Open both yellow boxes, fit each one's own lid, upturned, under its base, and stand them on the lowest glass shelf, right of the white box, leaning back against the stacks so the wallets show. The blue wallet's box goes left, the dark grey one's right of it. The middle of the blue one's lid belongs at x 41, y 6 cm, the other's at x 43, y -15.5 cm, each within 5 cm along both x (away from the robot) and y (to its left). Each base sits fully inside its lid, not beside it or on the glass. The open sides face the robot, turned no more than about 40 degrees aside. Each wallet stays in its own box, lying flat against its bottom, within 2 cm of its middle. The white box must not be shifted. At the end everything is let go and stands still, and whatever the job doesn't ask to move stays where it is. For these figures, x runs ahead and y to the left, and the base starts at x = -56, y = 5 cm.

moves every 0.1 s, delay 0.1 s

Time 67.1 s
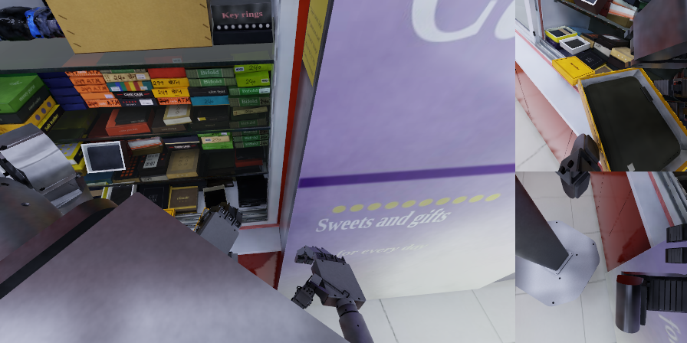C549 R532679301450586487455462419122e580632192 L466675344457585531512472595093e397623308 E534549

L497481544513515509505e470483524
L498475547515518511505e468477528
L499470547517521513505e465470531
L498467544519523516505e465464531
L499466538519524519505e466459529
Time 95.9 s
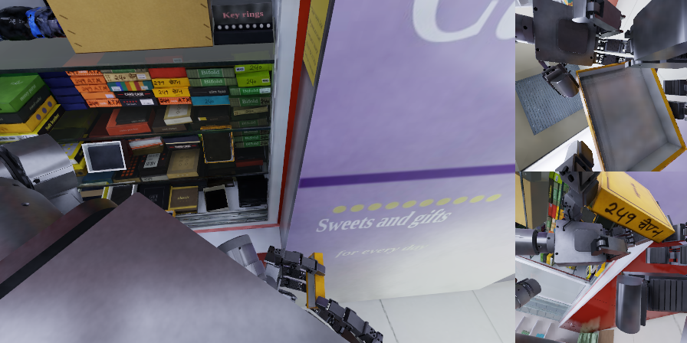C549 R536673286434486574522402501091e557628175 L537670303600494494505600496098e436624269 E534549

L500500500500500500496
L501500500500500500486
L501500500500501500505
L500500500500500500505
L500501500500500500505
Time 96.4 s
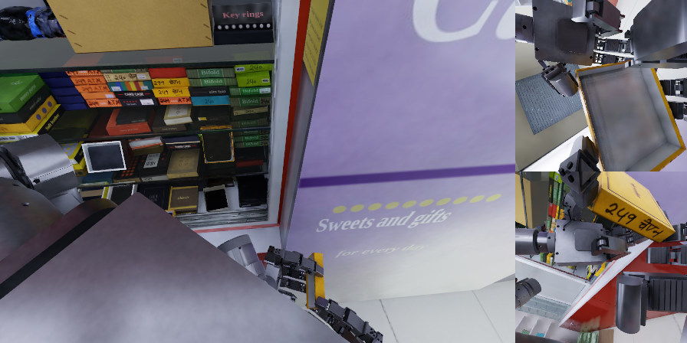C549 R536673286434486574522402501090e557628175 L536670303600494494505600496096e436624269 E534549

L500501500500500500505
L500500500500500500505
L500500500500500500505
L500500500500500500505
R500501500500500500539 L500500500500500500506
R500501500500500500539 L500501500500500500506
R500500500500500500513 L500501500500500500505
L500500500500500500505
L500500500500500500505
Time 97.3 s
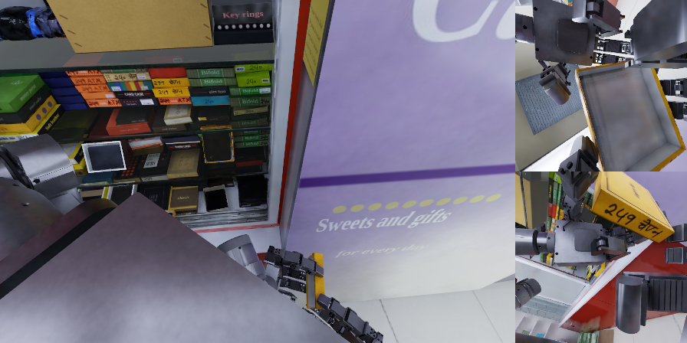C549 R536673286434486574522402501121e558628174 L536670303600494494505600496096e436624269 E534549

L500500500500500500506
L500500500500500500505
L500501500500500500505
L500501500500500500505
L500500500500500500506
R510505488e507502488 L500500500500500500505
R528509467e521503466 L501500500500500500505
R532507463e524502463 L501500500500500500506
R517502482e512500481 L500500500500500500505
R502501496 L499501500500500500505
L500501500500500500505
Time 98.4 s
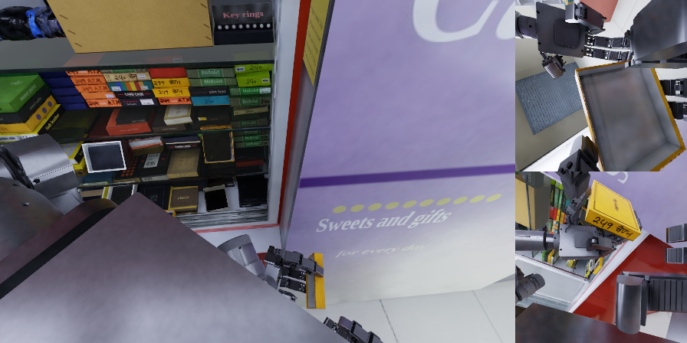C549 R546676275435486575522402501121e564629163 L536670303600495494505600496096e435624269 E534549

L501500500500500500506
L500500500500500500506
L500501500500500500506
L495505499503504503505e496503505
L479519500512513511505e486508516
L457535507522523521505e475513531
L435545521529529530506e467514545
L419546541533529535506e463510554
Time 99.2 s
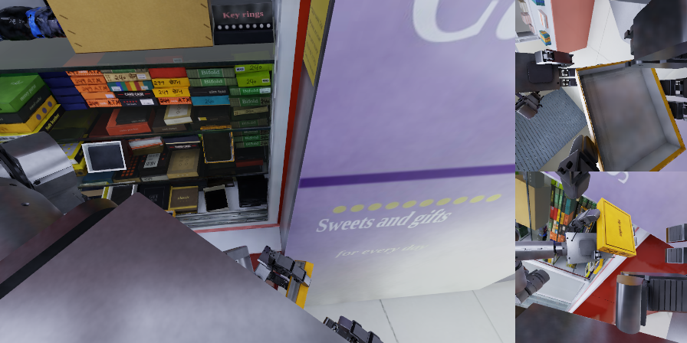C549 R546675275435486575522402501121e564629163 L519684306590530467479594527096e426627281 E534549

L412537557535527536505e462504557
L414522566533522534505e466497554
L430508560526515528505e473494543
L456501539516508517506e484495526
L484500516506503506506e494498510
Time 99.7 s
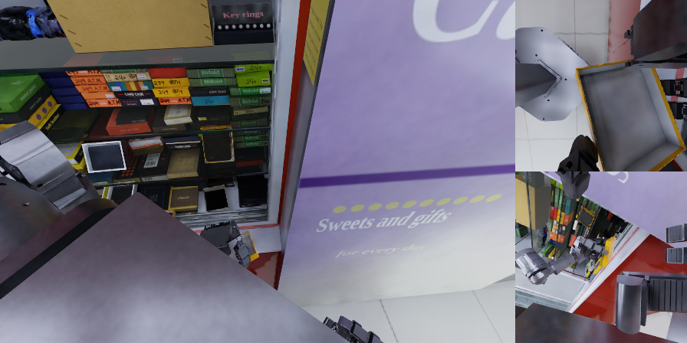C549 R546675275435486575522402501121e564629163 L480694335544586473457546577096e411628304 E534549

L498500503501501501505
L500500500500500500506
L500501500500500500505
L500501500500500500505
L494504506503501502506e499500502
L479511523509504509506e496498509
L462517542516508516505e493495517
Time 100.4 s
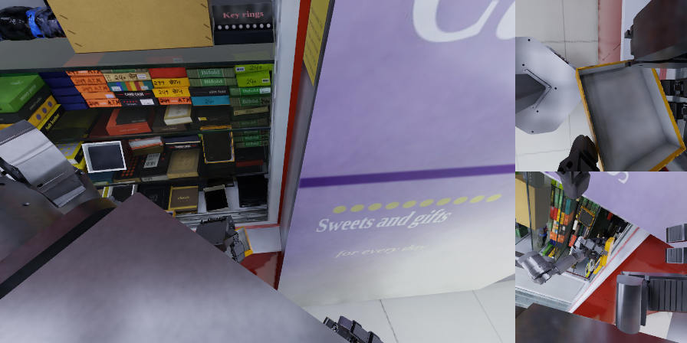C549 R546675275435486575522402501121e564629163 L475697339537590478457538582096e409626308 E534549

L451516556520510520505e491493522
L448510561521511522506e491492522
L455503554518510519506e492492519
L473499534511506512506e494495512
L489499514504502505505e498498504
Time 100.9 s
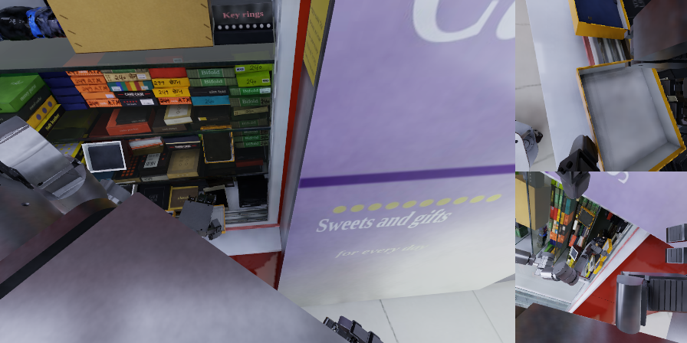C549 R546675275435486575522402501121e564629163 L451701366502600506466495594096e406623316 E534549

L499500502500501500505
L500501500500500500506
L500501500500500500505
L500500500500500500505
L499500500500500500505
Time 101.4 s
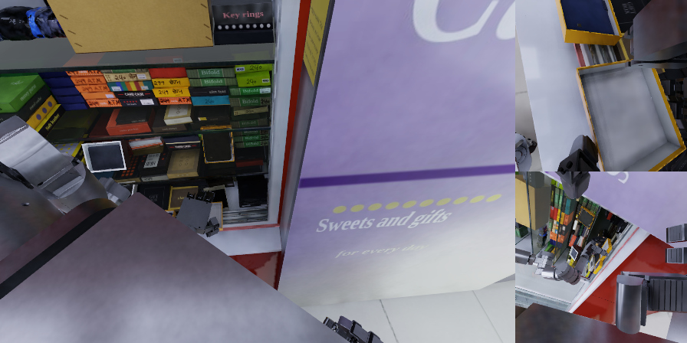C549 R546675275435486575522402501121e564629163 L451701367502600506467495594096e405623317 E534549

L500500500500500500506
L500501500500500500506
L501501500500500500506
L501503500498500500505
L500506501497500500506
L500506502497500500506
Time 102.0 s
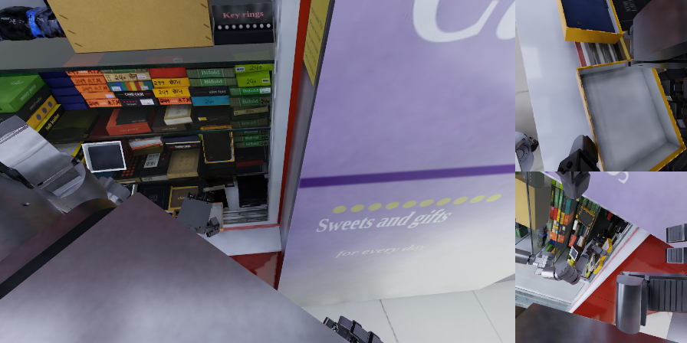C549 R546675275435486575522402501121e564629163 L451702367502600504467497594096e405623318 E534549

L500506501497500499506
L500505501497500499506
L500505501498500500506
L500504501498499500505
L500504501498499500506
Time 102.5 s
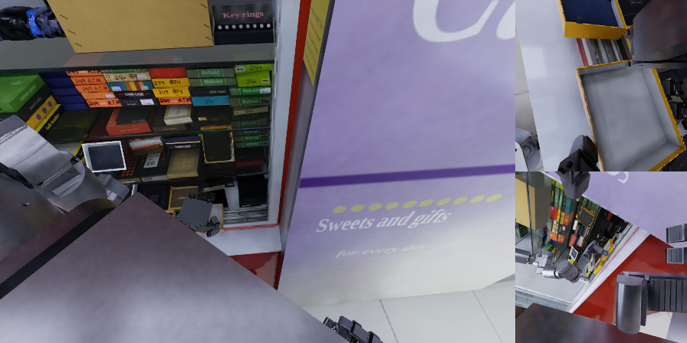C549 R546675275435486575522402501121e564629163 L451705367503600499466502594096e404622319 E534549

L500504501498500500506
L500503501498500500506
L500503501499500500506
L500503501499500500506
L501502500499500500506
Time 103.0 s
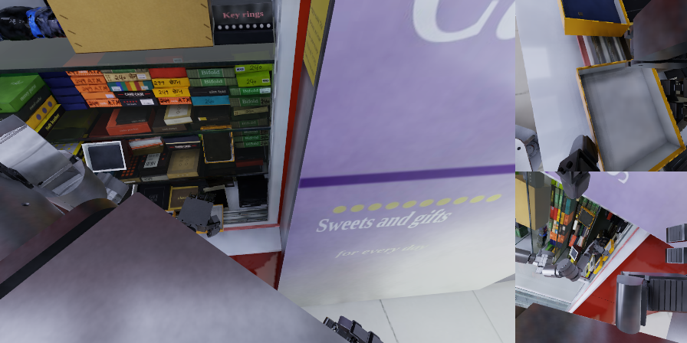C549 R546675275435486575522402501121e564629163 L451706368502600496466504594096e404622320 E534549

L501502500499500499505
L500503501499500499506
L500503501498500500506
L501502500498500500506
L500502501499500500505
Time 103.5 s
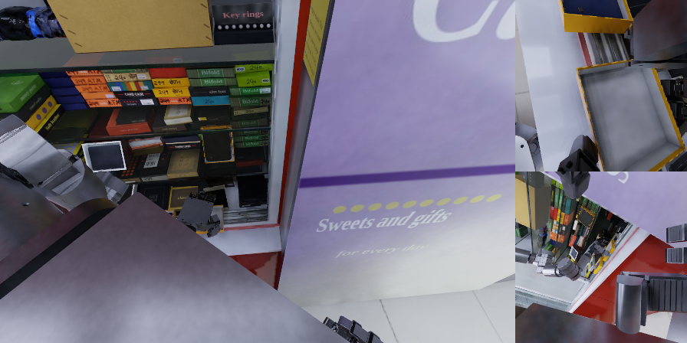C549 R546675275435486575522402501121e564629163 L451707368503600494466507594096e404621320 E534549

L500503501499500500505
L500503500499500500506
L500502500499500500506
L500501500500500500506
L500501501500500500506
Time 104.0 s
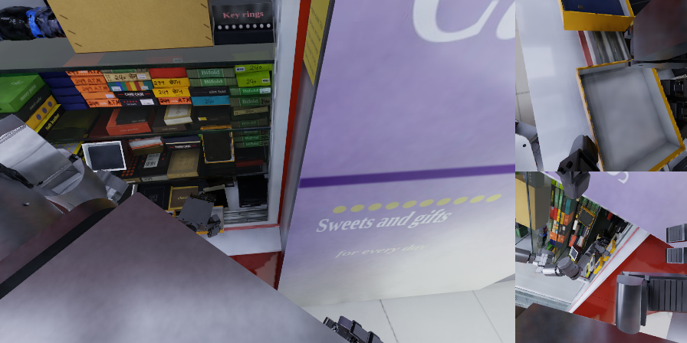C549 R546675275435486575522402501121e564629163 L451708368503600492466508594096e404621321 E534549

L500500500500500500506
L500500500500500500505
L500501500500500500505
L500501500500500500540
L500500500500500500540
L500500500500500500515
hold
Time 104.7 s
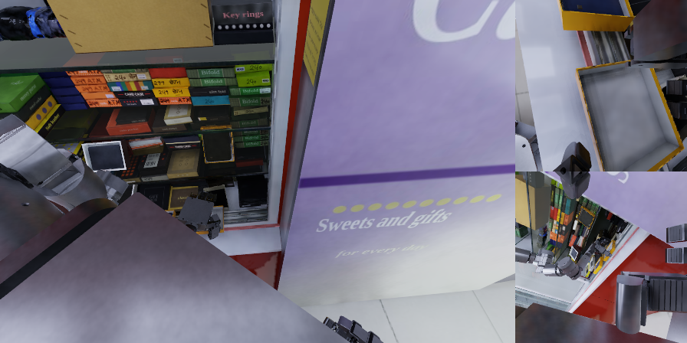C549 R546675275435486575522402501121e564629163 L451708368503600492466508594120e403621321 E534549

hold
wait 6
L487501499e492498501
L454502497e472492502
L419499493501501501500e451482502
L400491489501503502500e442472503
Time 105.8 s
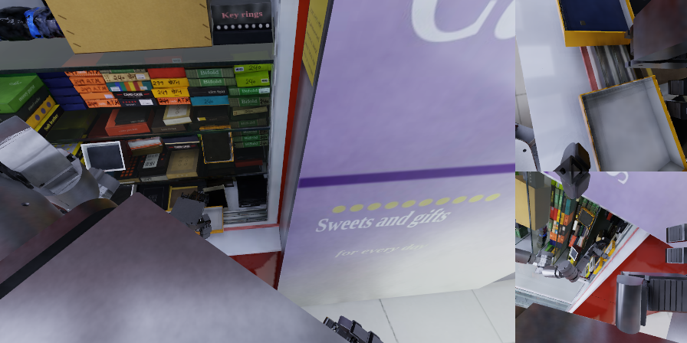C549 R546675275435486575522402501121e564629163 L433708367504600493466508594121e394616322 E534549

L397483487500504502500e444465504
L415479488499504502500e456466505
L447484492499503502500e474477503
L479494497e491491501
L496499499
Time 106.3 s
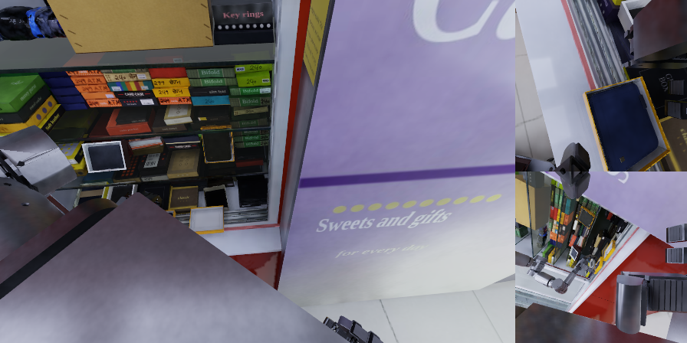C549 R546675275435486575522402501121e564629163 L398700362502600492471509595121e374604323 E534549

hold
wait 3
L501507501e503506497
L501518503e509514492
L501519503e509514491
L501510501e505508495
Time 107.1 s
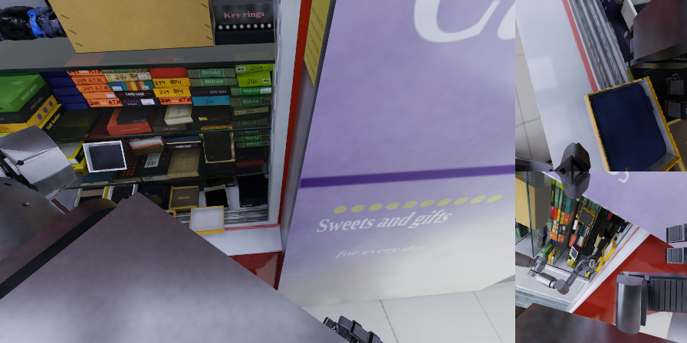C549 R546675275435486575522402501121e564629163 L398705363502600492471509595121e375606322 E534549

L500502500
hold
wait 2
L500501500500500500492
L500501500500500500492
L500500500500500500484
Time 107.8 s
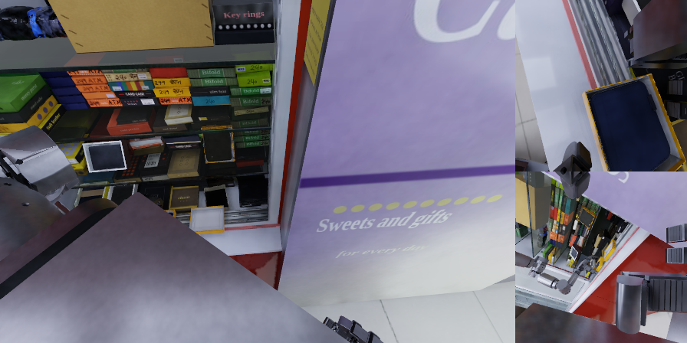C549 R546675275435486575522402501121e564629163 L398706363502600492471509595112e376607321 E534549

L500500500500500500492
L500501500500500500494
L500501499500500500484
hold
L500500500500500500506
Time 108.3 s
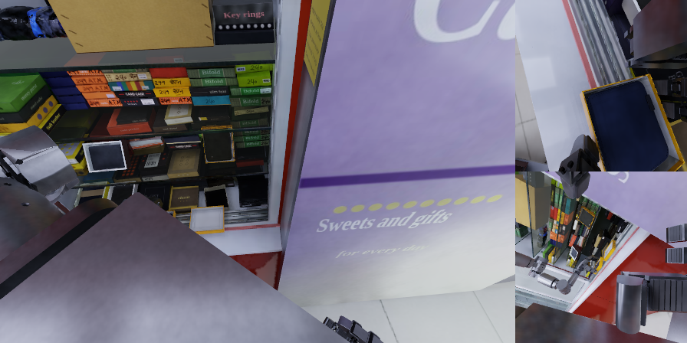C549 R546675275435486575522402501122e564629163 L398706363503600492471509595091e376607321 E534549

L500500500500500500506
L500501500500500500506
L500501500500500500506
L500500500500500500506
L500500500500500500506
L500500500500500500506
L500495500500500500506
L500489500500500500506
L500486500500500500506
L500487500500500500507
L500487501500500500506
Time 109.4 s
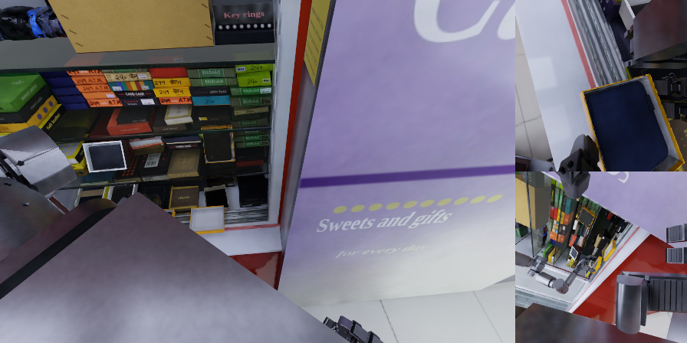C549 R546675275435486575522402501122e564629163 L399701362503600491472509595091e374604323 E534549

L499486501500500500506
L499490501501500500507
L500497500500500500506
L500500500500500500506
L500500500500500500507
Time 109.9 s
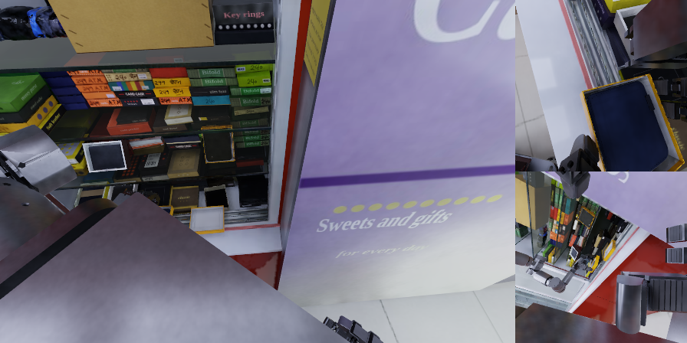C549 R546675275435486575522402501122e564629163 L399696363502600492472509596091e372601325 E534549

L500501500500500500506
L500501500500500500506
L500500500500500500506
L500500500500500500506
L500501500500500500506
L509503501500499500506e503504500
L534506505498497498506e512510502
L564507508496495496506e522516505
